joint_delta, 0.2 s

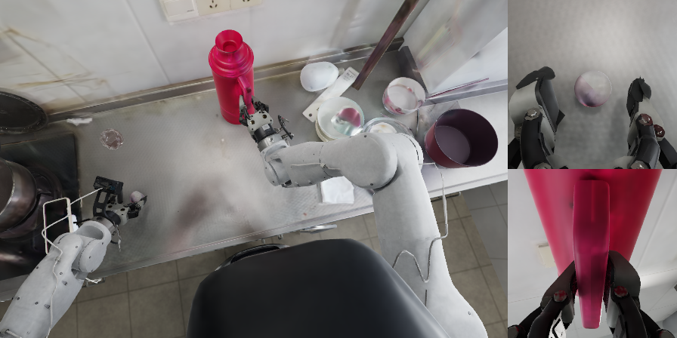R joints 17 -85 -66 -85 -113 -21 75, 617 -76 203, 97 24 10, -24 97 -2, 18. L joints 62 -12 -37 -104 21 -2 -17, 439 343 53, 63 -32 -71, -46 -89 0, 68. Camera 195 2 919, 27 -7 -96, -24 -97 0

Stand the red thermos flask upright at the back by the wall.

R492499500506500502498482 L501490504511506498504501
